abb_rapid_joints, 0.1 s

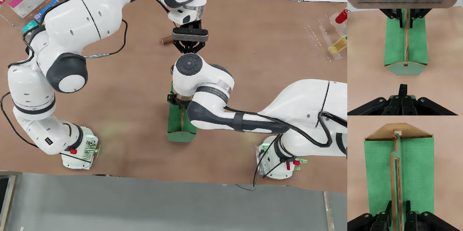R joints 7 -10 66 -120 8 117 72, 128 -14 282, -1 -2 -100, -4 -100 2, 24. L joints -44 29 -13 -68 -13 82 126, 316 -21 352, -42 0 -91, 2 100 -1, 0. Camera -145 23 1114, 26 0 -96, 5 -100 1
T_ROB_R: MoveAbsJ [6.8,-9.5,66.5,-120.4,8.5,116.7,71.8], vmax, fine, tool0;
T_ROB_R: g_MoveTo 23.6;
T_ROB_L: MoveAbsJ [-43.7,28.8,-13.2,-68.3,-13.4,81.7,126.2], vmax, fine, tool0;
T_ROB_L: g_MoveTo 0.0;

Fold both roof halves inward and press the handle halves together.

T_ROB_R: MoveAbsJ [6.9,-10.6,65.6,-121.7,9.7,118.0,69.5], vmax, fine, tool0;
T_ROB_R: g_MoveTo 23.8;
T_ROB_L: g_MoveTo 0.2;
